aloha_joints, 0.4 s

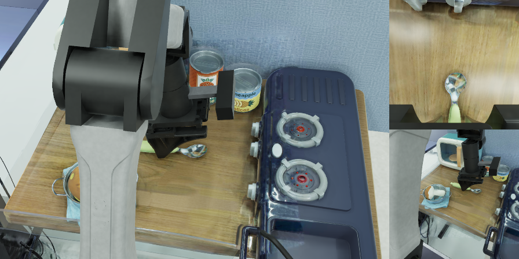R joints 1 118 82 -54 10 87, 373 22 13, -1 -17 -99, -100 -8 2, 36. Camera -179 -133 658, 68 12 -73, 17 -99 0
[0.022, 2.066, 1.432, -0.948, 0.175, 1.512, 0.49]

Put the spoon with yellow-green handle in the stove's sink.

[0.022, 2.066, 1.432, -0.946, 0.175, 1.512, 0.00]
